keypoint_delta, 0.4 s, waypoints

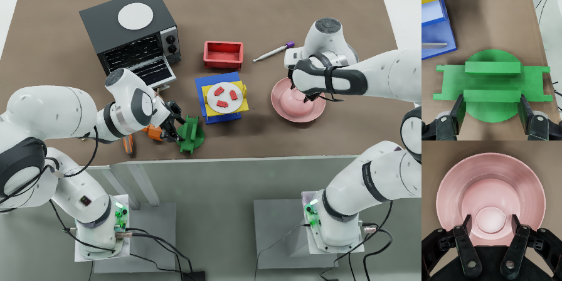R 309 1102 698, -1 100 0, -58 0 81, 64. L -109 1129 564, 48 88 -6, -12 0 -99, 62. Camera 1165, -1 91 42, 100 1 0

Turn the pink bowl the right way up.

R500500500497500504503500496 L499501502505500541495500461
